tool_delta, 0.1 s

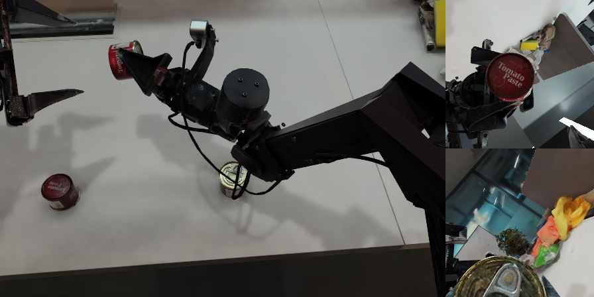R -135 398 427, -85 -23 47, 9 82 56, 52. L -203 358 391, 81 42 42, -12 -57 81, 87. Camera 609, 0 83 56, 100 0 0

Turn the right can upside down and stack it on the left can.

R500500500500500500488 L508499533501498498501
